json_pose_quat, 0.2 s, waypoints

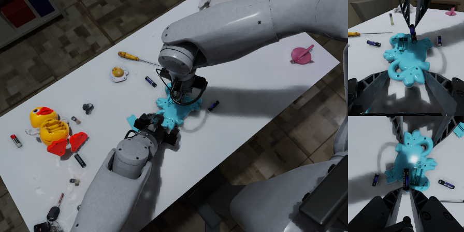R 418 -71 73, 0 -8 -100, 88 47 -4, 13. L 393 36 12, 28 -66 -70, -92 -39 -1, 77. Camera 211 157 747, 23 -20 -95, -66 -75 0
{"right": {"position": [0.418, -0.071, 0.073], "rotation": [0.021, 0.515, 0.856, -0.033], "gripper": 0.013}, "left": {"position": [0.393, 0.036, 0.012], "rotation": [0.213, 0.767, -0.510, 0.326], "gripper": 0.077}}

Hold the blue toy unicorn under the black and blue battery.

{"right": {"position": [0.435, -0.072, 0.080], "rotation": [0.052, 0.567, 0.821, -0.040], "gripper": 0.000}, "left": {"gripper": 0.036}}
